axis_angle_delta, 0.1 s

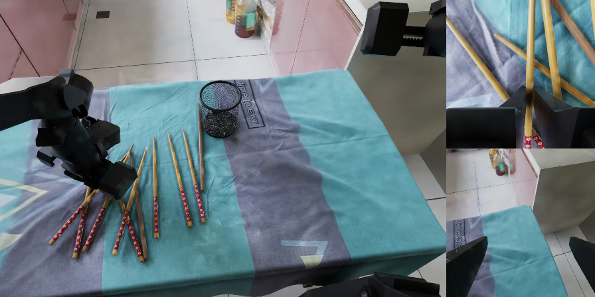R 329 -350 287, 72 -26 -64, -33 -94 2, 86. L 339 191 16, -2 0 -100, -62 -79 1, 5. Camera 14 8 550, 56 -13 -82, -20 -98 1

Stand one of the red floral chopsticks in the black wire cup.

right position: 0.0 0.0 0.0; rotation: 0.08 -0.28 -0.96 0.1; gripper: 8.6
left position: 0.0 0.0 0.7; rotation: -0.67 0.01 0.75 0.1; gripper: 0.0
